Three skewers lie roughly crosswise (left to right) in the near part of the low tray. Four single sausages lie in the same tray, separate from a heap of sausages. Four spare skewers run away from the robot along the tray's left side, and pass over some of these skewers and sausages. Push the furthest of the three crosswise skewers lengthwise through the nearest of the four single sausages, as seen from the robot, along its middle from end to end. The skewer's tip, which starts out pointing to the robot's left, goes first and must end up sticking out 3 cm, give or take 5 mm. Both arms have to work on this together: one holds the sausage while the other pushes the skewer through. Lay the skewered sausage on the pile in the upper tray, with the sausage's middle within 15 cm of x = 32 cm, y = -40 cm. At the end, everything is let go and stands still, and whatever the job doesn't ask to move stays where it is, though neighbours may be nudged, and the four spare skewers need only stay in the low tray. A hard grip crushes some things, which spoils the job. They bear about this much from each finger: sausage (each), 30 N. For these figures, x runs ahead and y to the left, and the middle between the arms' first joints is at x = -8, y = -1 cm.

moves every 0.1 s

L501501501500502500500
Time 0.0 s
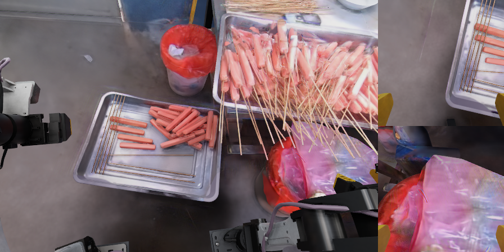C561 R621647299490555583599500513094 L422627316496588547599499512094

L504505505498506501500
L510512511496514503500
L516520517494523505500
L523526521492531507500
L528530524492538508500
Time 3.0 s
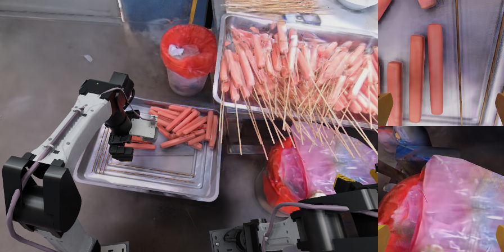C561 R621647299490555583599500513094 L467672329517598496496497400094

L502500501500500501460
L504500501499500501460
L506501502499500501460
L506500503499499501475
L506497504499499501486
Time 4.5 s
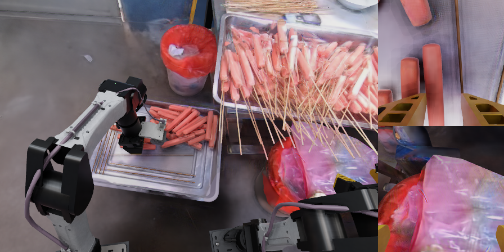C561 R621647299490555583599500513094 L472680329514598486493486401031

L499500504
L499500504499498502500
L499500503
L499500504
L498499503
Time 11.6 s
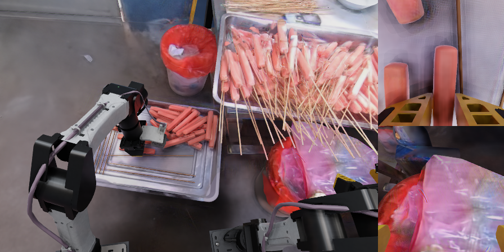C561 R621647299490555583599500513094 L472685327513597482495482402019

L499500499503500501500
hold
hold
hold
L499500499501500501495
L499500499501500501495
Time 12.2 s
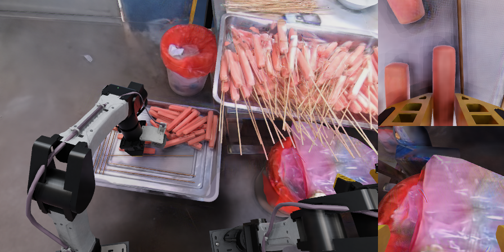C561 R621647299490555583599500513094 L472685327514598483495483401018

L499500499501500501494
L499500499501500501495
L499500499501500501495
L499500499501500501507
hold
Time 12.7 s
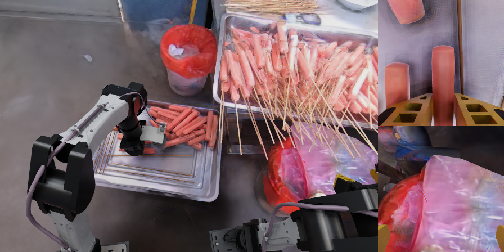C561 R621647299490555583599500513094 L472685327514598483495484401018

hold
hold
R491501500503500498495 L499498499
R482503500506499496495 L499496499
R470502506508497494494 L499487500
R465497512510496491494 L499477500
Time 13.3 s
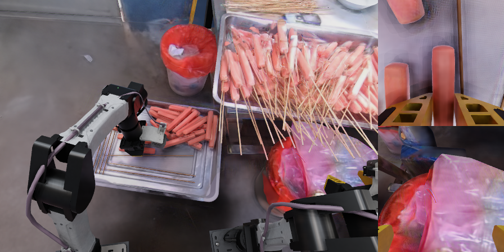C561 R615650299489553584599499514086 L471684326513597482495482402018

R464494516510495491494 L500471502
R462495519509493493494 L498465507510501499500
R461497522507492495494 L496463507515502498500
R461499522506491497494 L493459505517502497500
R459500521505491499494 L491460502521504496500
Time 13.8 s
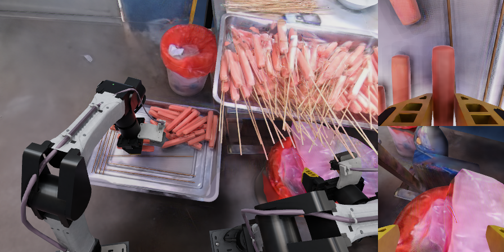C561 R601651305485549586596488524076 L471678326514598485494486401018

R458501519504491501494 L489467500522504496500
R458502518503492502494 L486474497520504496500
R458502516503492503494 L486476497519504496500
R457503515502491504494 L487476497520504496500
R457504514501491505494 L488476497520504496500
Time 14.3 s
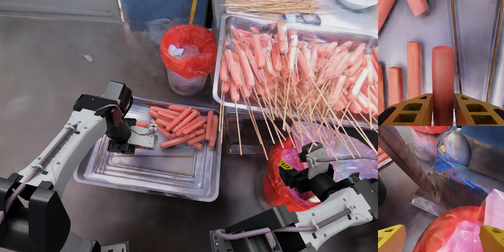C561 R584654313474547584591483538065 L468673326520598508490510401018

R456505511501490505494 L489475497520504496500
R455506509500490506494 L489476497520504495500
R457507507499490506494 L489477496519504495500
R456507505499490506494 L490477496519505496500
R456508503498489506494 L491477496520505496500
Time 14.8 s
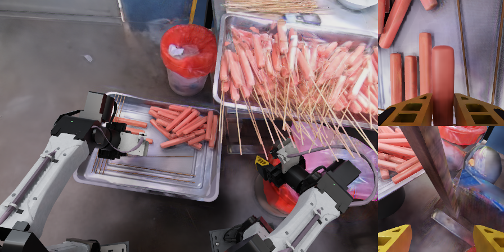C561 R567656317459545579583482553054 L464669325527592528488532406018

R456509501497490505494 L491478496520505496500
R457510500496489505494 L491478496520504495500
R457510497495490505494 L491478496520505495500
R459510496495490505494 L492478495519505495500
R459509495495490505494 L493478495520505496500
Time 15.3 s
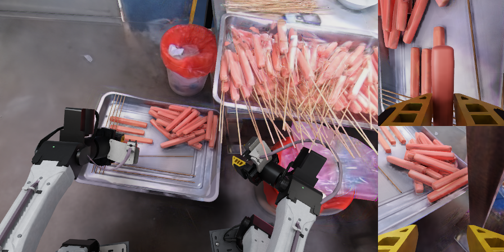C561 R546659318441543568568480571041 L460666325535580549487556418018

R459508494495490505494 L493478496520505496500
R460509493494490505494 L493479495520505496500
R461507492494490505494 L493479495520505496500
R461506491494490504494 L494479494520505495500
R462505491495491504494 L495479494519505495500
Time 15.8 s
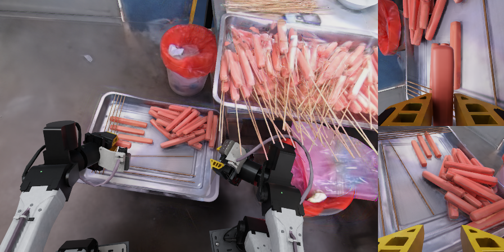C561 R527660315426541553551482584030 L456662324542564564488574434018

R462504491495491503494 L495480493519505496500
R462503491495492503494 L495479493519506496500
R463503491495492502494 L495480493519506496500
R463506495494493500494 L496479494520506496500
R462509499494494498494 L497480493520506495500
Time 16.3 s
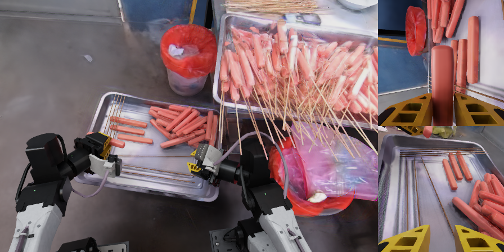C561 R509658311415538537533482593019 L453658324548545575490588453018

R463511502495495497494 L496480492519506495500
R466514509498497493494 L496481491518506495500
R468516517501498491500 L496480491518506496500
R470514522504498490500 L497481490517506496500
R476514526507499489500 L496482490516505495500
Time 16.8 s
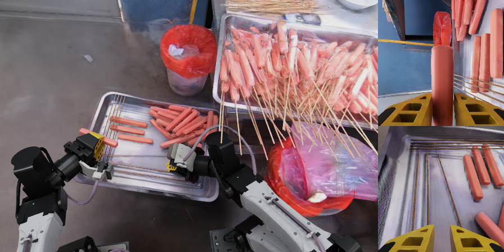C561 R495667312416547526521485597012 L449654323553525581493596474018

R482513526509499489500 L496483491514505494500
R486512525510499490500 L497486492511504494500
R488509522509499491500 L498490493507504494500
R491504517508499494500 L499493494504503494500
R492501516508499495500 L494493497502501495500
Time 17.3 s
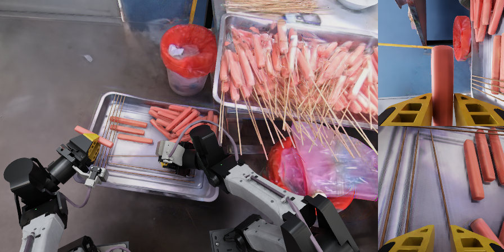C561 R490675319422557526516479596012 L447650322558508581495600493018

R493500514507499496500 L491493500500500496500
R493499513506499497500 L490492501
R494498512506500497500 L491488502503499499500
R494498511506500498500 L490484504505499501500
R493498511506500498500 L489484504504499500500
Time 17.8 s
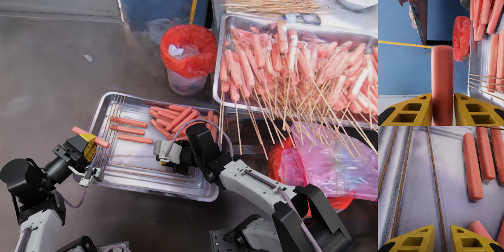C561 R489678321424560527514475596012 L445652322560507580500600492018

R493499511505499498500 L489484505504499500500
R494498510504500498500 L491481505504499501500
R495495509504500499500 L493481504504499502500
R495493508504500500500 L495481503504498502500
R495492507504500500500 L495483503504498502500
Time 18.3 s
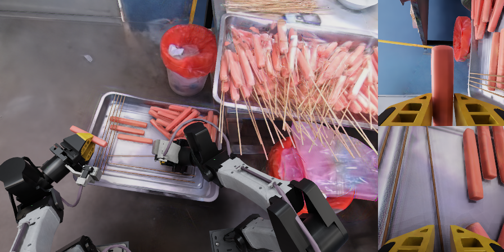C561 R489680323425561527513474596012 L443652323560506579501600492018

R496493507504500500500 L495483503504498502500
R496493507504500500500 L495483503504498502500
R497495505 L496486502503498502500
R498497502 L498490501
R499499501 L498495500
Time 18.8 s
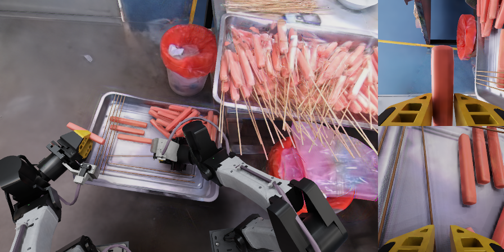C561 R488678324426560528512471595012 L442648323560505580499600495018

L498498501
L498499501
hold
hold
hold
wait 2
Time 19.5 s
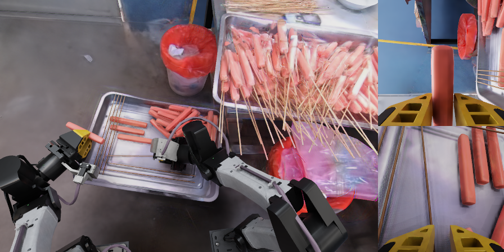C561 R488678324426560529512470595012 L442647323560505580499600495018

R498503499
R497506497
R497510495
R499513494
R502516493497502498500
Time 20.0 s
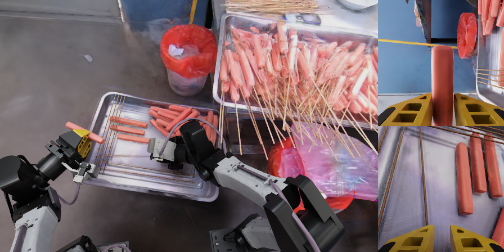C561 R485678325424558530512467594012 L442647323559505580499600495018

R504519492496502498500
R506520493495502498500
R506520493495502498500
R506519493495502498500
R507516493495502498500
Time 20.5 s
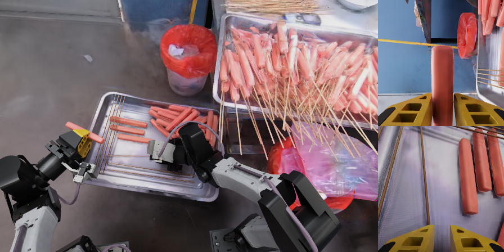C561 R484680325424558531512466593012 L442647323559505581499600495018

R506515492495502498500
R506513492495502498500
R506513493495502498500
R506512493495501498500
R506512493495501498500
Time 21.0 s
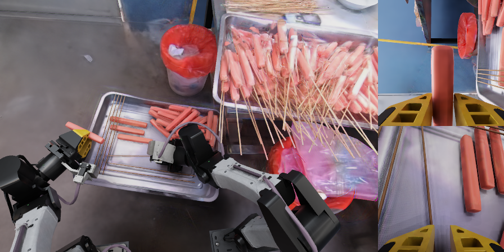C561 R485681324425559531512467594012 L442647323559505581499600495018

R505510494496501499500
R504507495497501499500
R502504498
hold
hold
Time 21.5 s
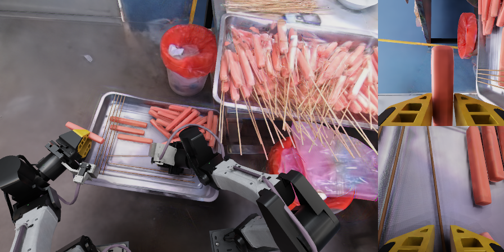C561 R486684323426560529513470594012 L442647323559505581499600495018

hold
R501501500
R500502500
R501503500
R501503500
R501503500500500500487
R501503500500500500487
R500503499
R500503499
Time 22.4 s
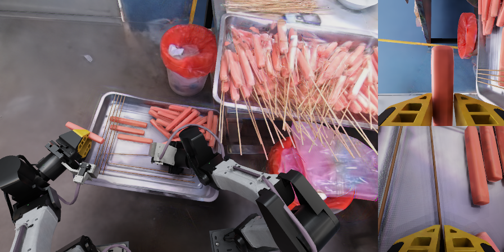C561 R486684324426560530514469594002 L442647323559505581499600495018

R501503498
R507500495497499500498
R512496492495499501498
R520489484490502502498
R526483481487506503499
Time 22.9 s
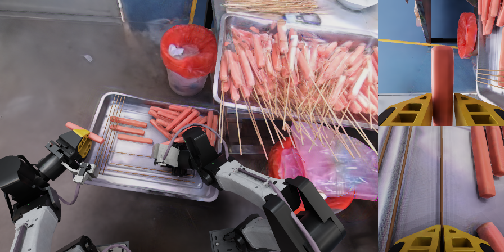C561 R490683320426563525513476596001 L442647323559505581499600495018

R522472475488511504499
R515461475491515506499
R506446471495517508499
R502443467495518507499
R501441468494521506499
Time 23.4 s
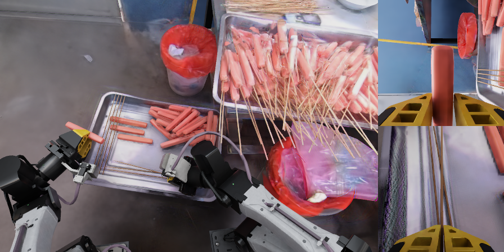C561 R496674304429566524525492597001 L442647323559505581499600495018

R499435474495523507499
R496430486498523509499
R497432493499521509499
R499443502501517507499
R499449505503513507499
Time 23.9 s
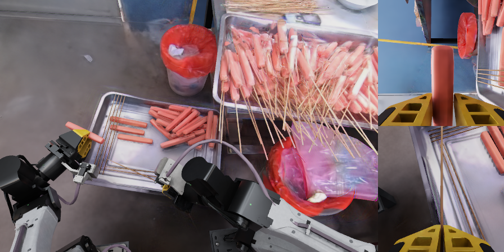C561 R494655292433568530541501591001 L442647323559505581499600495018

R500462507504509506499
R500471507504506506499
R501478506504504505499
R501479505504503504499
R501479504504503504499
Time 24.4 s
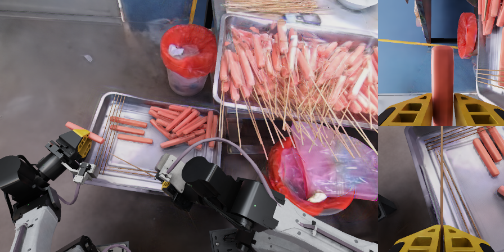C561 R495651293433566533546502589001 L442647323559505581499600495018

R501479504505502505499
R500482504504502504499
R500490502503501502499
R500492501
R500496500
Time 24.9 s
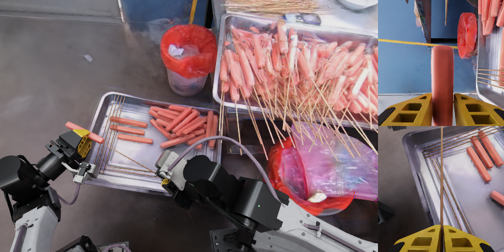C561 R494647294432564537548500588001 L442647323559505581499600495018

R500497500
hold
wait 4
L502500499501502500500
L503499498501504501500
L505499497501505501500
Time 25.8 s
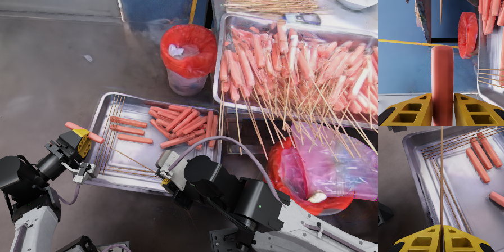C561 R495647294432563537548500588001 L442647323559505580498600496018

L507499495501507501500
L508500495500506501500
L508500495500505500500
L507499496501504501500
L506499496501504500500
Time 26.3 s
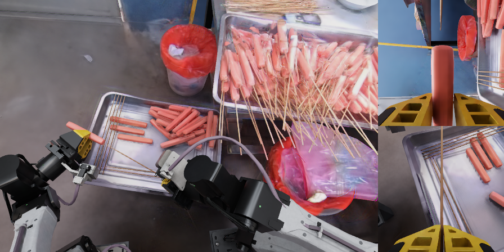C561 R495647294432563537548500588001 L442647323561505579497600496018

L506499497501504500500
L506500497500504500500
L506500497500504500500
L505500498500503500500
L504500498
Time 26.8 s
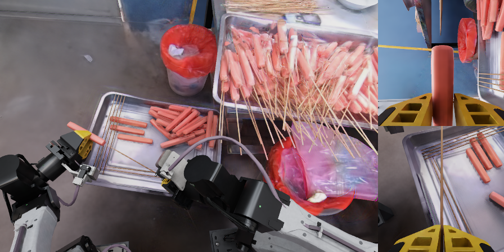C561 R495647294432563537548500588001 L443647322562505578497600496018

L502500499
hold
hold
hold
hold
L501499500
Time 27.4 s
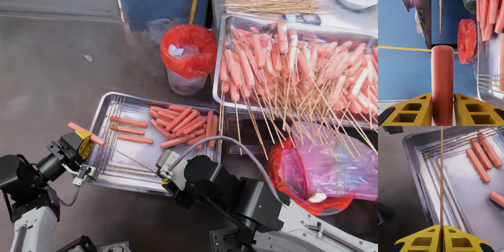C561 R495647294432563537548500588001 L443647322563505578497600496018

L502498500
L504498499
L504499499
L505500498
L505502498500499500500
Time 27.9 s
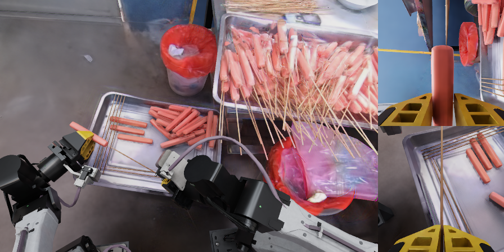C561 R495646294432563537548500588001 L445645321564504577496600498018

L506504497
R500502500 L508506496499500500500
R500503500 L500500500500500500500
R500503500 L500500500
R500503499
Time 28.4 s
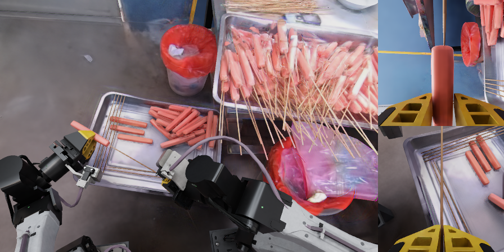C561 R495646294431562538548499588001 L447644321564504577495600499018

R500502499
R501502500 L498501501
R500502500 L498501501
R500502499 L508509495498500499500
R501502500 L517517490495500498500
R498500501 L523518486495499498500
R495499502500500501499 L524517485495498498500
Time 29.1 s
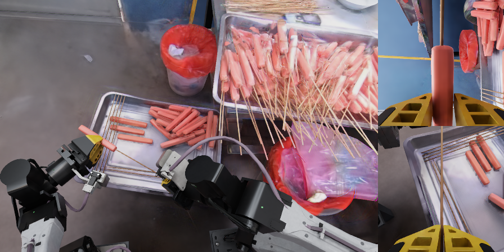C561 R494646294431562538548499588001 L453645317566505575495600498018

R489498506 L518514489496497498500
R484498509 L513513493497496498500
R481498511 L512515494496497498500
R480496511 L513515493495499498500
R486495507 L509512495496498498500
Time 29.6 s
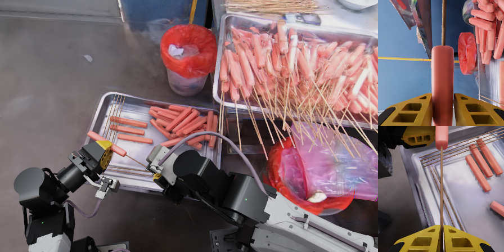C561 R489647297432563538548499588001 L458646315564506577494600497018

R487493507 L509511494497499498500
R486494506 L511511493497501498500
R485493507 L512512492496502497500
R489494505 L509513494495501497500
R489495505 L510511493496502497500
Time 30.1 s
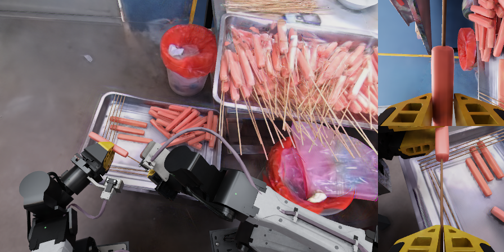C561 R486647299433564538549499587001 L459646314561506579493600497017

R488494505 L514507491498504498500
R486494506500499502499 L516506490498505498500
R485495507 L519506488498507498500
R488497505 L515507490498506498500
R492499503 L513507491498507498500
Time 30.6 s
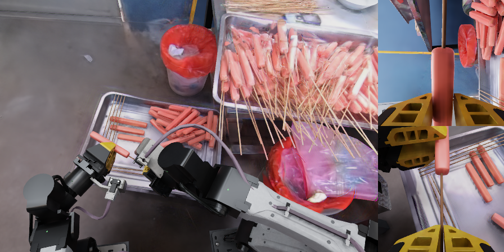C561 R483647301433563539549498587001 L461646314557506582492600498017

R494498502 L514506491498508497500
R494499501 L513506491498508497500
R495499501 L513506491498508497500
R495499501 L512506491498508497500
R496498500 L512505492498507497500
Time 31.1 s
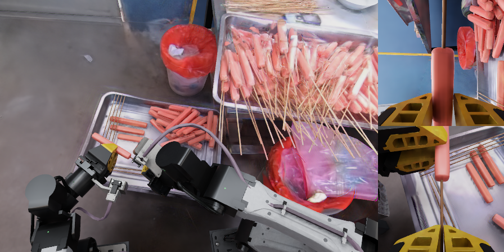C561 R482647301433564539549498587001 L462647313559506581493600497017

R496497499 L510502493499506498500
R497496499 L509502493499506498500
R497496500 L508502494499506498500
R497497500 L507502495498505498500
R497497499 L506501495499504499500
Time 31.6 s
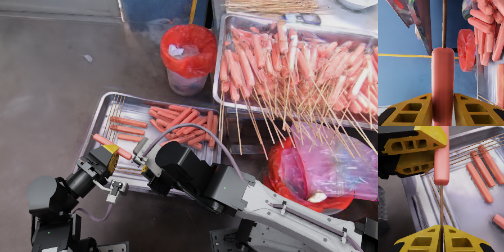C561 R482647301433564538549499587001 L462647313560506580494600498017

R497497499 L506500495500504499500
R497497500 L506501496499504499500
R497496500 L506502496499504499500
R497497499499498501514 L506501496499504499500
R497496499499498501509 L506501496499504499500
R498497500 L503501498
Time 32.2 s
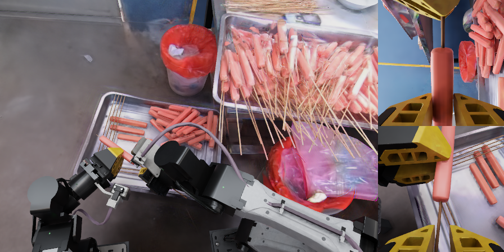C561 R481647301432564536547500588011 L466646310567505574495600498017

R500496501 L492502505500495501500
R501496502 L490503507500494501500
R502497503 L492503506500494501500
R502499502 L492503506500495501500
R502499502 L492503506500495501500
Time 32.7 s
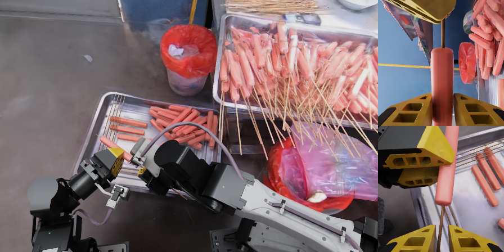C561 R480646300431563535546500589010 L467646310567505574495600498017

R502500502 L494502505500496501500
R502500502 L496502503500497501500
L498500501
hold
hold
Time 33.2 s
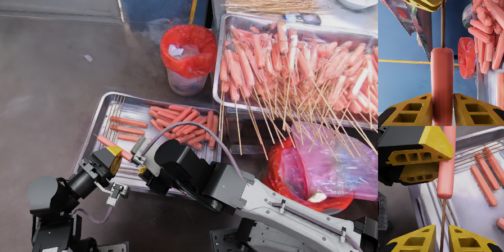C561 R480646301431563536546500589010 L465647311564505576495600498017

hold
hold
hold
hold
hold
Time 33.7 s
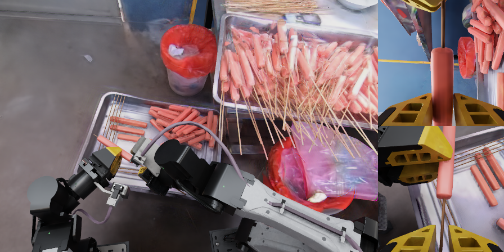C561 R480646301431563536546500589010 L465647311564505576495600498017

hold
R503501498501502501500
R505501497501504502500
R506504497501505501500
R507509497500506501500
R506513495500507501500
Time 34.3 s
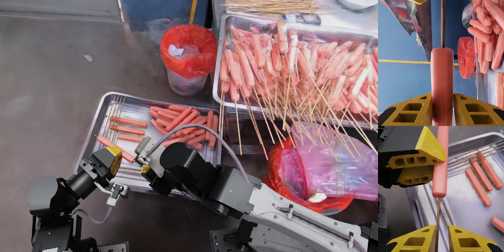C561 R482644301431560540550499587010 L465647311564505576495600497017

R504512496499505500500
R503510498499504500500
R501509499499503499500
R500510498
R500510497
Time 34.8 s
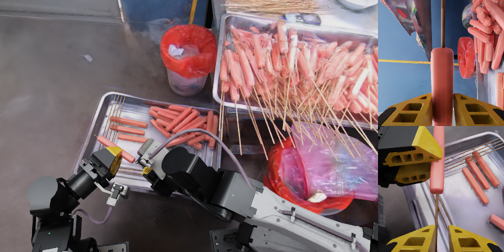C561 R483645301431559543552499585010 L465647311564505576495600497017

R500510497
R500508498
R500505499
R500503500
hold
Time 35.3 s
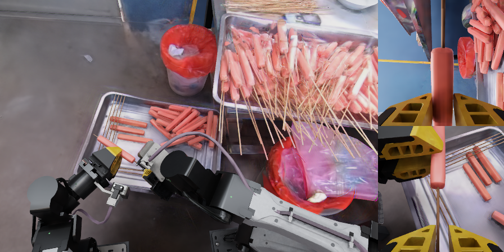C561 R484647300432560543553499584010 L465647311564506576495600497017

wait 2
R499501498
R498501497
R498500498
R499500499
R499500500500500500490
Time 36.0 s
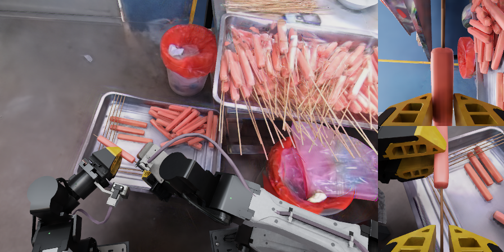C561 R483647299432560543553499585005 L465647311564506576495600497017

R499500500500500500490
hold
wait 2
L502500499
L504500498
L506501497
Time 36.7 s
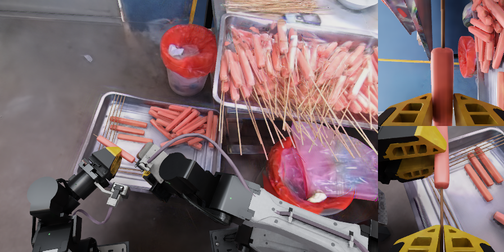C561 R483647299432559543553499585001 L465647311564505577494600498017

L507501496
L506502497
L506502496
L506502496
L506502496500503500500
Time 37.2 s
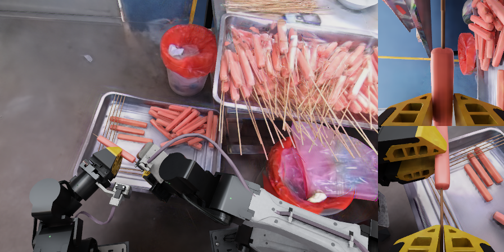C561 R483647299432559543553499585001 L465646311561506579494600498017

L506502496500503499500
L506502496500504499500
L505502496499504499500
L505502496500504500500
L505501497500504500500
